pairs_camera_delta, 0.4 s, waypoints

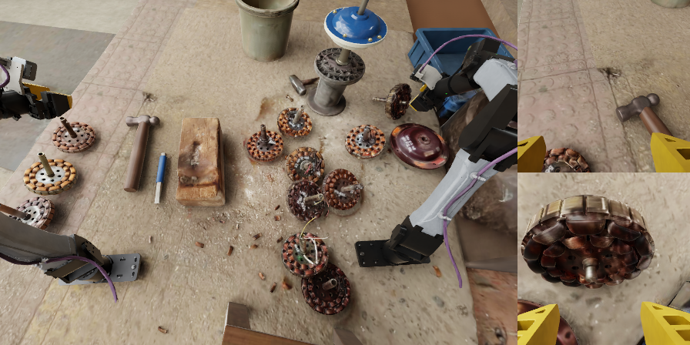R 549 -261 813, -16 -6 99, 62 -79 6, 54. L -551 -212 643, 31 -48 82, 93 32 -16, 69. Camera 716, 2 -46 -89

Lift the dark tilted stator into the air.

R: position x=-8 y=+5 z=+35 rotation rx=+0.9 ry=-1.8 rz=-3.0 grip=-22 | L: grip=+1
